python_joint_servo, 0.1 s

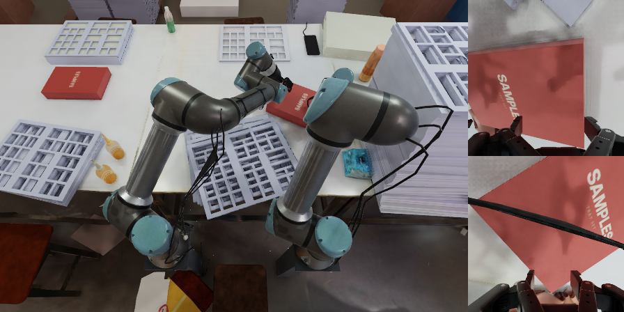R joints 66 -66 111 -163 -91 38, 662 -432 84, 43 -20 -88, 82 50 29, 55. L joints 54 -38 63 -142 -109 -6, 749 -214 88, 17 -52 -84, 60 73 -33, 87. Camera -171 19 984, 51 1 -86, 1 -100 -1
right.servo_j([1.155, -1.150, 1.934, -2.853, -1.580, 0.665])
right.gripper.move(0.055)
left.servo_j([0.939, -0.670, 1.096, -2.480, -1.900, -0.108])
left.gripper.move(0.087)

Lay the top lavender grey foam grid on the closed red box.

right.servo_j([1.154, -1.159, 1.930, -2.842, -1.579, 0.664])
right.gripper.move(0.056)
left.servo_j([0.940, -0.672, 1.094, -2.480, -1.900, -0.110])
